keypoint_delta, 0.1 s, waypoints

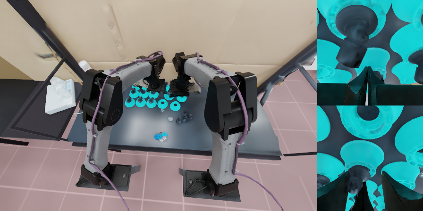R 61 543 363, -5 100 8, -6 7 -100, 40. L 18 550 373, 17 98 11, 23 -15 96, 0. Camera 587, -3 89 46, 100 3 0

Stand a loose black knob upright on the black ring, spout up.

R498488509499499505499502505 L499502500498500500498500500
